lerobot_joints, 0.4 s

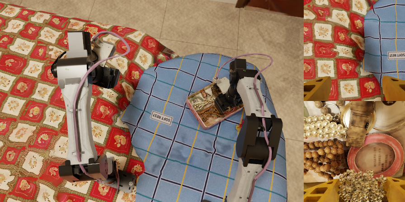R joints 14 129 103 -65 0 -31, 416 -128 58, -1 -1 -100, 71 -71 0, 51. L joints 24 80 103 -86 12 22, 271 311 322, 48 -2 -88, -2 -100 1, 58. Camera -68 33 1070, 37 13 -92, 32 -95 0
{"right_j1.pos": 13.8, "right_j2.pos": 128.6, "right_j3.pos": 103.2, "right_j4.pos": -65.4, "right_j5.pos": 0.4, "right_j6.pos": -31.3, "right_grip.pos": 54, "left_j1.pos": 23.7, "left_j2.pos": 80.1, "left_j3.pos": 102.7, "left_j4.pos": -86.4, "left_j5.pos": 11.9, "left_j6.pos": 21.7, "left_grip.pos": 62}

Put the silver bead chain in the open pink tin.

{"right_j1.pos": 13.9, "right_j2.pos": 129.4, "right_j3.pos": 99.8, "right_j4.pos": -61.2, "right_j5.pos": 0.4, "right_j6.pos": -31.3, "right_grip.pos": 52, "left_j1.pos": 23.7, "left_j2.pos": 80.1, "left_j3.pos": 102.7, "left_j4.pos": -86.4, "left_j5.pos": 11.9, "left_j6.pos": 21.7, "left_grip.pos": 61}
